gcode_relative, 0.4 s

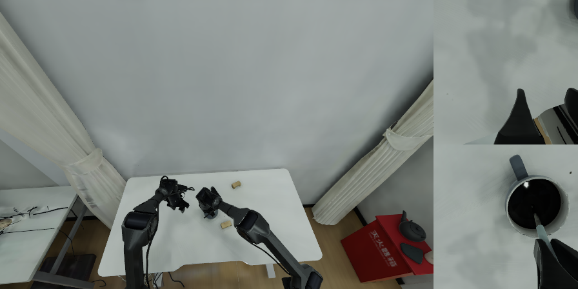R 391 58 126, 15 0 -99, -81 -57 -12, 10. L 386 207 162, -10 -5 -99, -41 -91 8, 49. Camera -43 17 1117, 68 -4 -73, -8 -100 -1

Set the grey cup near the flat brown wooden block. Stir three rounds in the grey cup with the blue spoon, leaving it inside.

T1 G91 G1 X-1.3 Y0.5 Z-0.7 A0.3 B0.3 C0.0 S34.1
T2 G91 G1 X0.0 Y0.0 Z0.0 A0.0 B0.0 C0.0 S47.3
